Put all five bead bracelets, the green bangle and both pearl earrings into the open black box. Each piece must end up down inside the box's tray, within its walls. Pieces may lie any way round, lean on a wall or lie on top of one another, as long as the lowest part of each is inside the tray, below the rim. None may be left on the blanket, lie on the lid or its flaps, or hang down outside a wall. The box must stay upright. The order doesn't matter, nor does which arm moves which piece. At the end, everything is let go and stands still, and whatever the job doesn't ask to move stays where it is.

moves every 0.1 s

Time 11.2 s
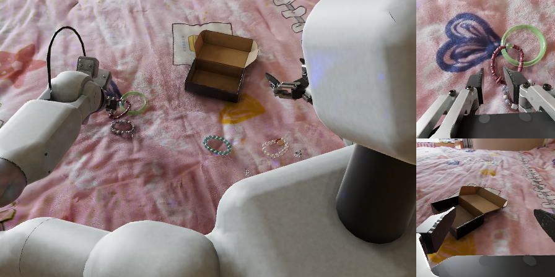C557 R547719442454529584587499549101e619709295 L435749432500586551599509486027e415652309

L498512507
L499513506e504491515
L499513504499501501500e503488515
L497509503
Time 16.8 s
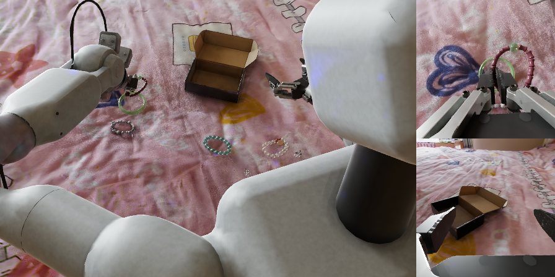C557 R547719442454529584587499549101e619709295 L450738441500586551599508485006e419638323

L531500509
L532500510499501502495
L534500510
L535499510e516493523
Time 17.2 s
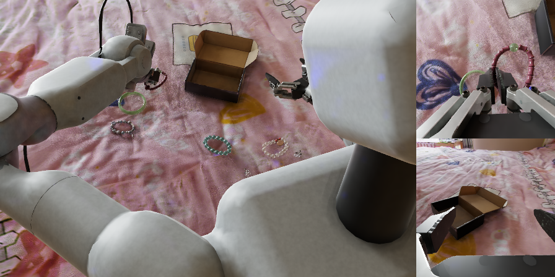C557 R547719442454529584587499549101e619709295 L462738445500586550598510484006e424637331

L534501510e518491523
L531499510
L531499510
L532500511
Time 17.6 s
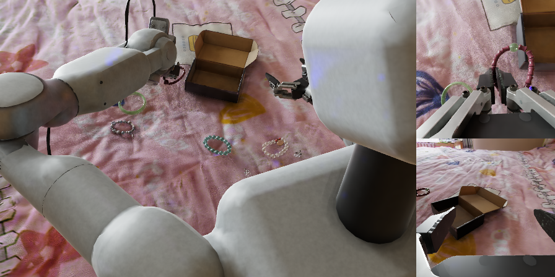C557 R547719442454529584587499549101e619709295 L475737450499586550598510484006e431635339

L534500510e521494522
L533501509e523492522
L531499512
L530499511
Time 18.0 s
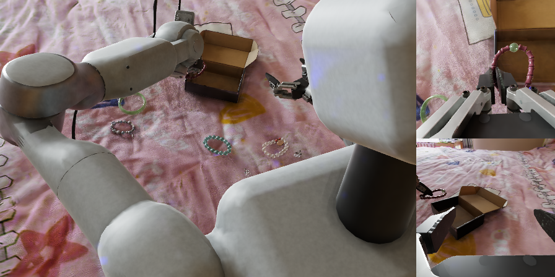C557 R547719442454529584587499549101e619709295 L488736454499586550598510484006e439634347

L532500511
L533501510
L534501509e526499517
L532508509e527503516
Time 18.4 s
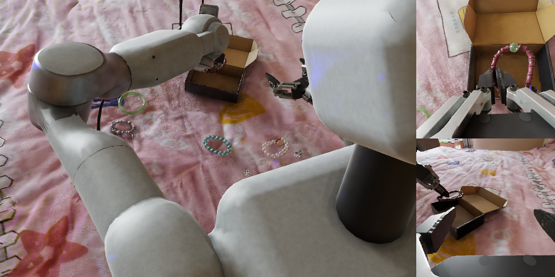C557 R547719442454529584587499549101e619709295 L501736458500586550598510484006e448635353

L529513510501500502495
L521514506
L511521500
L500525499
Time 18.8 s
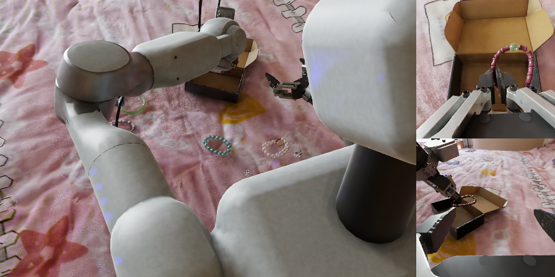C557 R547719442454529584587499549101e619709295 L508741461499586551598511484006e456639357

L500524497
L501520497
L500517498
L500517497
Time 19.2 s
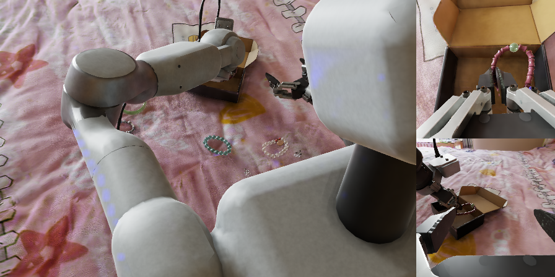C557 R547719442454529584587499549101e619709295 L508748461499586551598511484006e457643357

L501514497
L501512498
L500508498
L501508498
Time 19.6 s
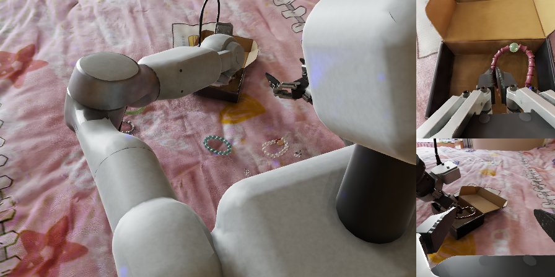C557 R547719442454529584587499548101e619709295 L508751460498586551598511484006e458644357

L501509498
L501511497
L501509498
L502505498499500500516
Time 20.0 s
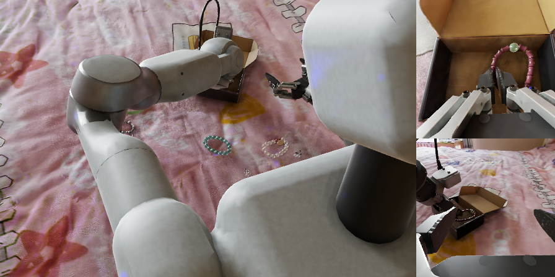C557 R547719442454529584587499548101e619709295 L508754460498586551598511484006e458646357

L502502499500500500516
L501502499500500500513e499505498
L501502499
L501503497
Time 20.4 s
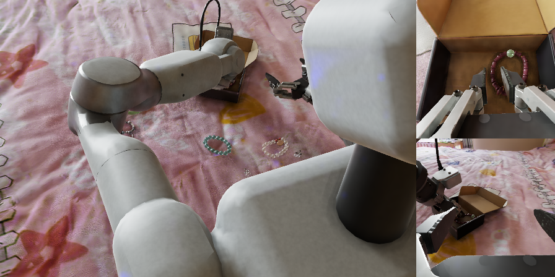C557 R547719442454529584587499548101e619709295 L508754460499586551598511484020e458647357

hold
hold
hold
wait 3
L500488501
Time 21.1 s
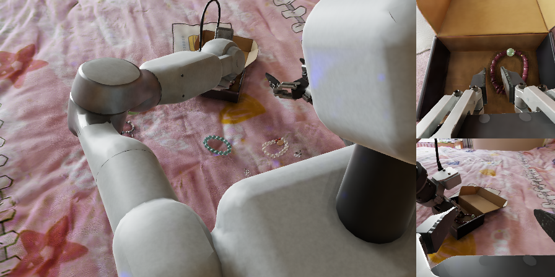C557 R547719442454529584587499548101e619709295 L508754459498586551598511484020e458646357

L501476502
L499457504
L496448503
L483464497
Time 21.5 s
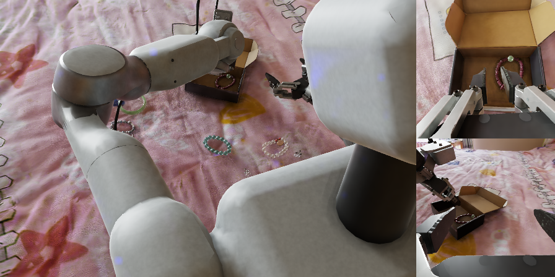C557 R547719442454529584587499548101e619709295 L506740459498586550598511485020e453639355

L474484490501502499500
L468498485
L468500486500501499500
L470502485
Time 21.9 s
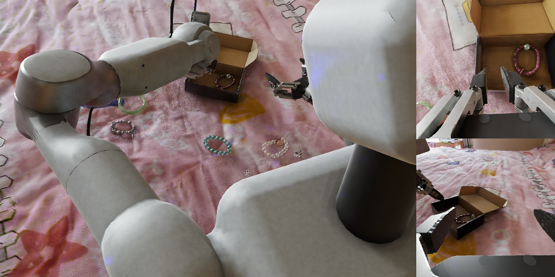C557 R547719442454529584587499548101e619709295 L494738454500586551598509483020e442635349

L468504485
L468504485499501499500
L468503485e480487484
L466503485e481486484
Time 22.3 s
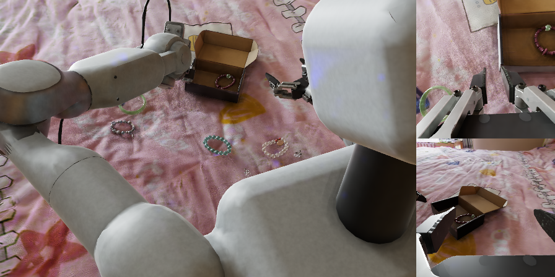C557 R547719442454529584587499548101e619709295 L481740448502587550598508482020e433633342

L467503485500501499505
L467504484500501499505
L465503485
L469508487500501499500
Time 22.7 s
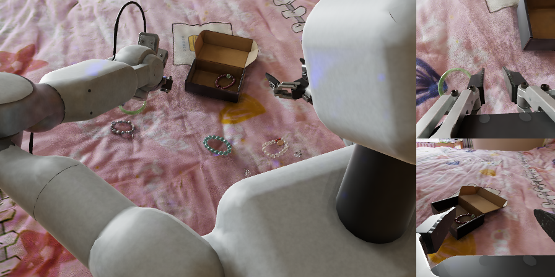C557 R547719442454529584587499548101e619709295 L469742442503587550598507481024e426631335

L469512488
L468514489
L480519494
L491521501e505505506
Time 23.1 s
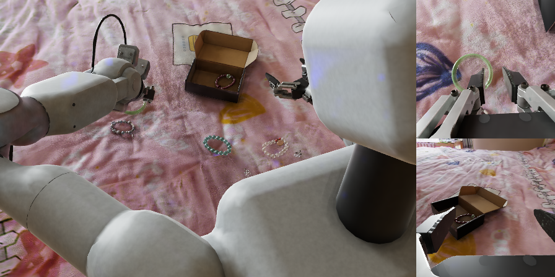C557 R547719442454529584587499548101e619709295 L459748439505586550598506481024e423632330

L497521502e507506509
L497517502
L497513501
L499508501
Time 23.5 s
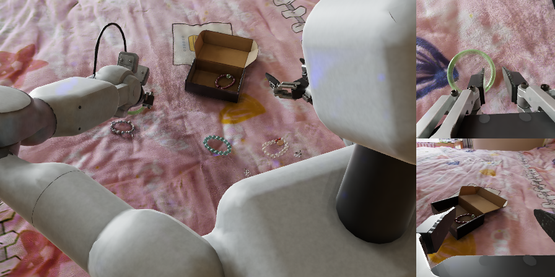C557 R547719442454529584587499548101e619709295 L457753439504587550598506481024e425634333

L500507502
L500507502
L501508502
L501508502
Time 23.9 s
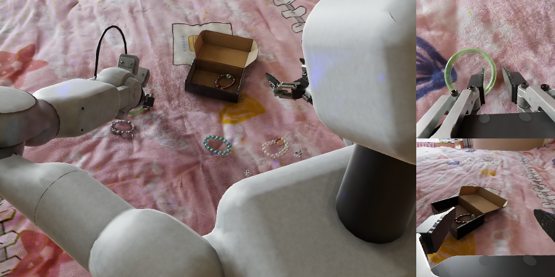C557 R547719442454529584587499548101e619709295 L457756440504587550598506481024e426636334

L501508502
L500506501
L500503501
hold
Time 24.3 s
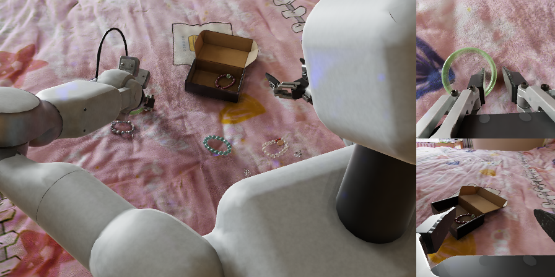C557 R547719442454529584587499548101e619709295 L457758440504587550598506481024e426637334

hold
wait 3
L500501500500500499492
L500501500500500499492
L499500500500500500486
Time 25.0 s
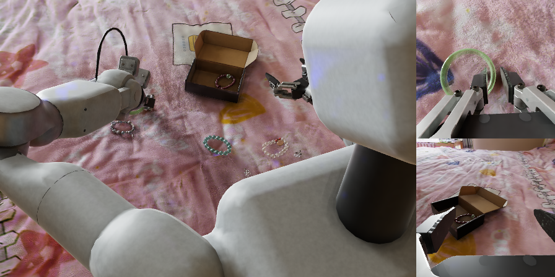C557 R547719442454529584587499548101e619709295 L458758441505586550598506480016e426637334

L499500499500500500488
L500500499500500500490
L500500500500500500493
L500500500500500500495
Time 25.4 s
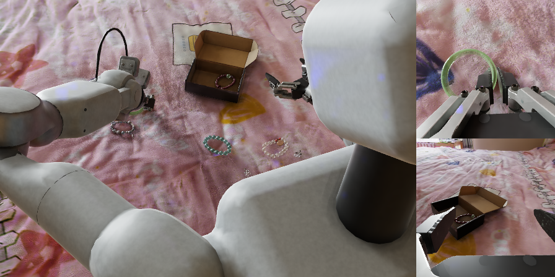C557 R547719442454529584587499548101e619709295 L458758440505586550598506480008e426637334

L500500500500500500495
L500493500
L500485500
L503471503
L506460505
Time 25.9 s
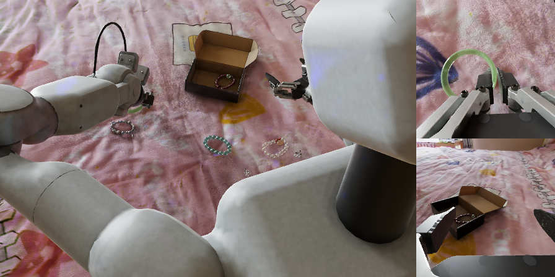C557 R547719442454529584587499548101e619709295 L458752439504587549598506481008e425633333

L511459508
L512463508
L508478505
L503489504
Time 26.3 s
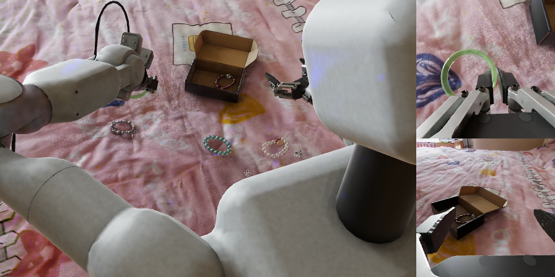C557 R547719442454529584587499548101e619709295 L461741441505587550598506480008e424628332

L500497501
L500498501
L500498501
L500498502
L500498501
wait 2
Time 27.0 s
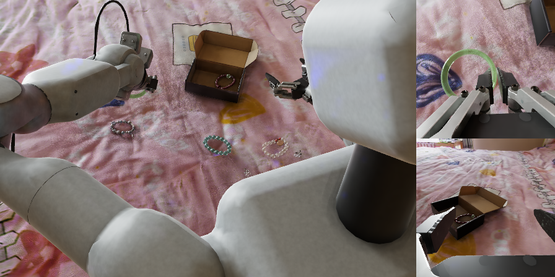C557 R547719442454529584587499548101e619709295 L461741442505587550598506480008e424628333

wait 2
L512499505
L523498509
L535498512500501498492
L536499511
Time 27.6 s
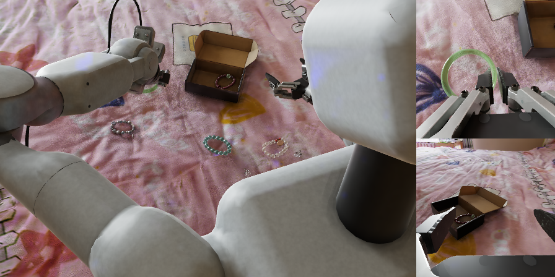C557 R547719442454529584587499548101e619709295 L470739445506586550598505481008e428628337

L534499511
L536499512499501499492e520499521
L536499512e522499521
L532497513
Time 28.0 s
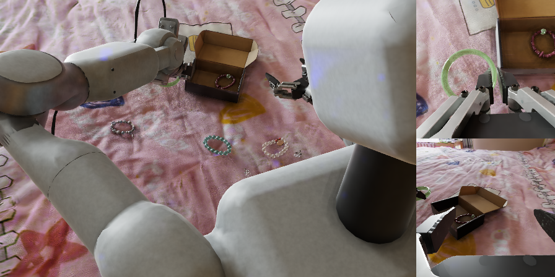C557 R547719442454529584587499548101e619709295 L484738450507587549598503480008e435629344

L533497513500500499492
L535498513
L535499512
L535500512500500499492
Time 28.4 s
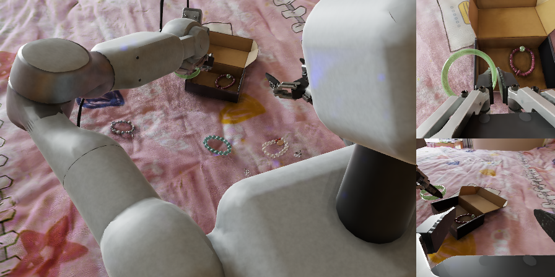C557 R547719442454529584587499548101e619709295 L497737456508587549598502480008e444630351

L535501512
L534502512499500499492
L526513508
L516523505
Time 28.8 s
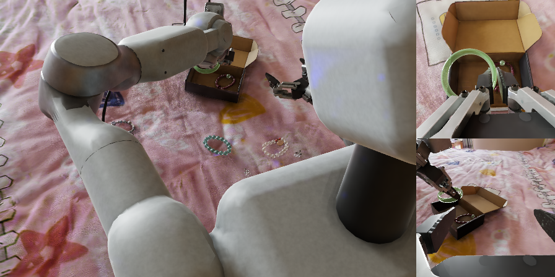C557 R547719442454529584587499548101e619709295 L509739460509587549598501480008e452633356

L508525501
L504521499
L500518499
L499518497
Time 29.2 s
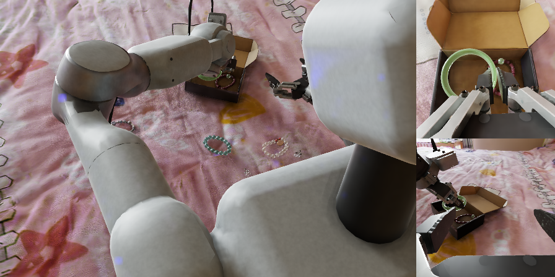C557 R547719442454529584587499548101e619709295 L510746460509587549598501481008e455638357

L500516497
L501513498
L500508498e499509498
L500508498e498509498
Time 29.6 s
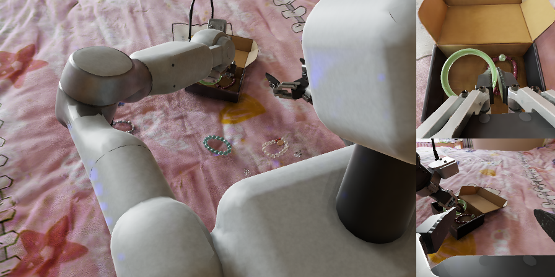C557 R547719442454529584587499548101e619709295 L510749460509587549598501480008e456641357

L501509498
L500510498
L501509499
L501506499500501499514
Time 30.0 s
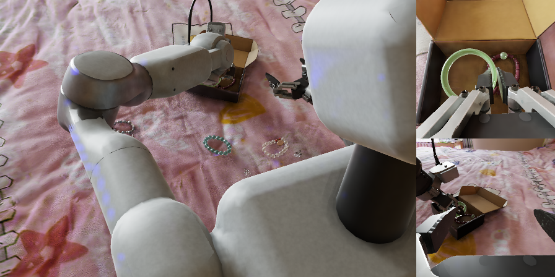C557 R547719442454529584587499548101e619709295 L510752460509587549598501480008e456643356

L501503499500501500513
L500502499500500500511
L500502499
L500502498
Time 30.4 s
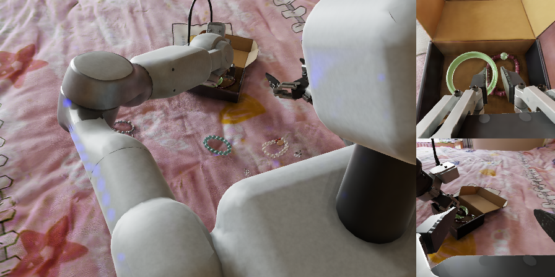C557 R547719442454529584587499548101e619709295 L510752460510587549598500480019e456643356

L500502498
L500502499
hold
hold
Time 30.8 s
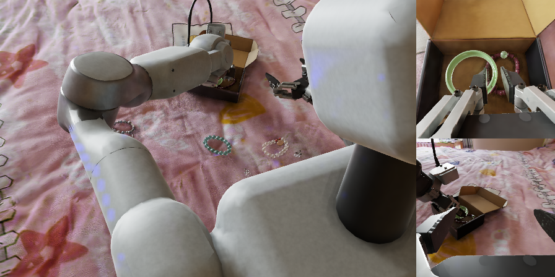C557 R547719442454529584587499548101e619709295 L510752459510587549598500480019e455643356

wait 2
L501489501
L501478502
L498461502
L494451501
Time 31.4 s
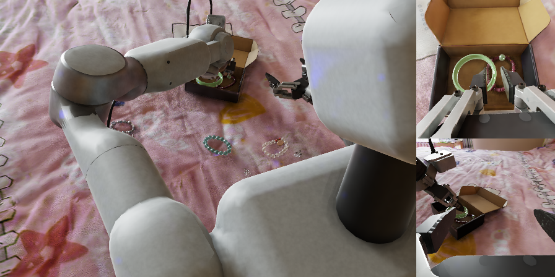C557 R547719442454529584587499548101e619709295 L510746459509587548598500480019e454639356

L483465494501498500500
L474483487501497501500
L473496483500497501500
L473497483500497501500
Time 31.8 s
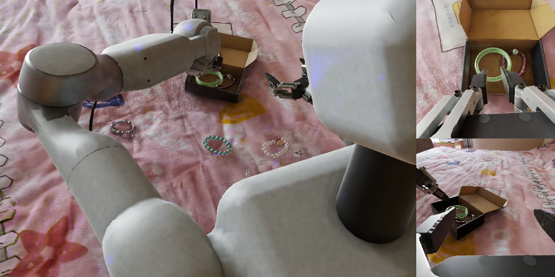C557 R547719442454529584587499548101e619709295 L500737454506587549599502485019e443633350

L471499482500497501500
L471501483500497501500
L471500483500497501500
L470500482500496501500
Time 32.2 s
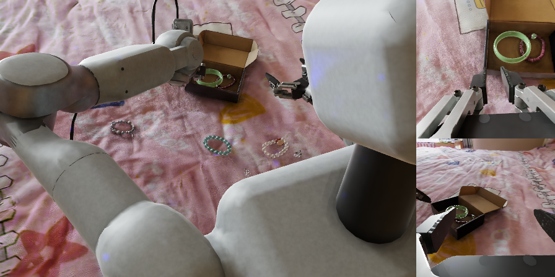C557 R547719442454529584587499548101e619709295 L488738447503587549599503489019e435632344

L471500484500496501500
L472500483500497500500
L470499483501497501500
L470500483500497501500
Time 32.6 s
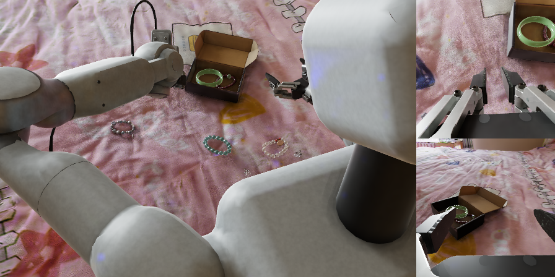C557 R547719442454529584587499548101e619709295 L477738441500587550600503494019e428631337

L472501483500497501500
L470500483500496501500
L470500483500496501500
L471500483500497501505
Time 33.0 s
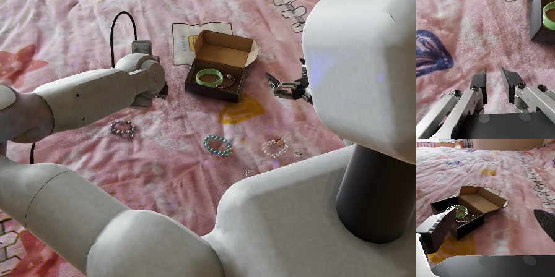C557 R547719442454529584587499548101e619709295 L464740433496587549600505500020e422629329

L470500483501497501505
L471500484501497501500
L471500483500496500500
L470500483500496500500
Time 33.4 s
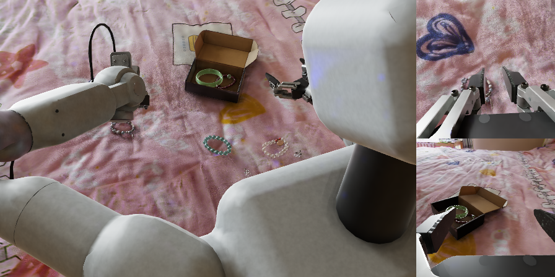C557 R547719442454529584587499548101e619709295 L452740426493587549600506505024e416629320

L471500484500497501500
L472506485500497501500
L472511487500497501500e492508482
L474513488500497501500e494510485
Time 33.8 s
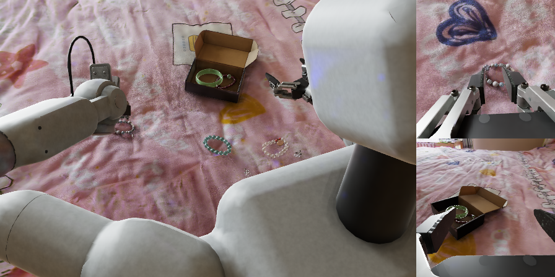C557 R547719442454529584587499548101e619709295 L440743420489586549599507509024e413630314

L485517495
L494517503
L497518503
L497515502
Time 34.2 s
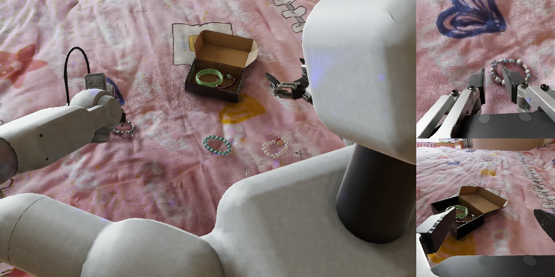C557 R547719442454529584587499548101e619709295 L437750420489586549599507510024e413633314

L497512501
L498507501
L499506502
L500506503
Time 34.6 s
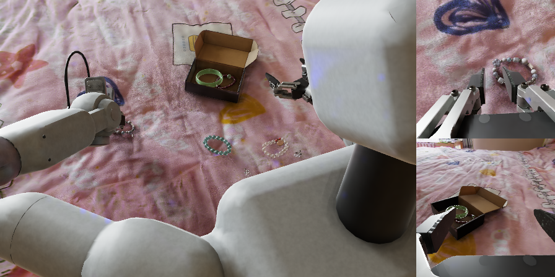C557 R547719442454529584587499548101e619709295 L437753421489586549599507510024e414634315

L500508502
L499508502
L500507502
L500503501
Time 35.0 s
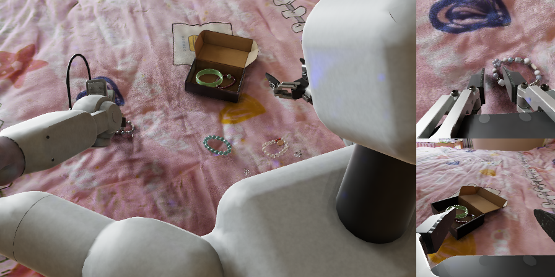C557 R547719442454529584587499548101e619709295 L437756421489586549599507510024e415636316

hold
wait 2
L500500500500500500492
L500500500500500500492
L500500500500500500486
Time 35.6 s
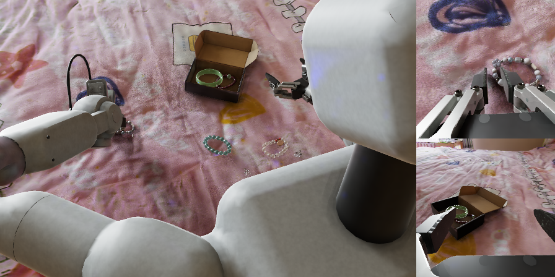C557 R547719442454529584587499548101e619709295 L437756421489586549599507510016e415636316

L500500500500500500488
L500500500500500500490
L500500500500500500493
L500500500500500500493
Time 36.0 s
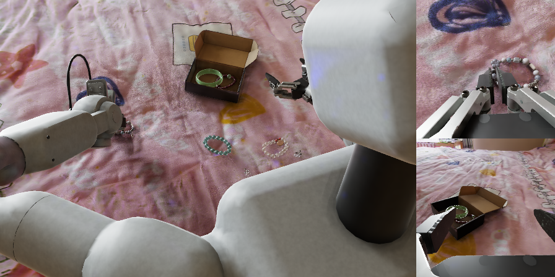C557 R547719442454529584587499548101e619709295 L437756421489586549599507510007e415636316

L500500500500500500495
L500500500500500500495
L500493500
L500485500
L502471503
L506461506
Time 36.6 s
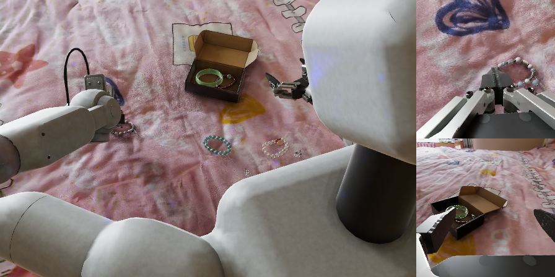C557 R547719442454529584587499548101e619709295 L437749421489587548599508510000e414633315

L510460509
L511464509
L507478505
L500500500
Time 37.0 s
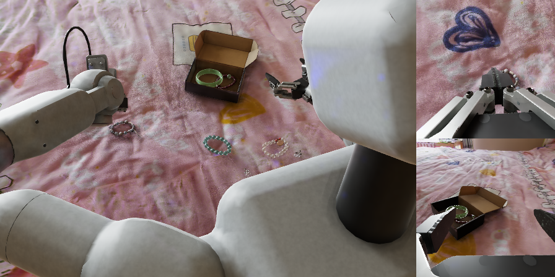C557 R547719442454529584587499548101e619709295 L440739423489586549599507510000e413628314

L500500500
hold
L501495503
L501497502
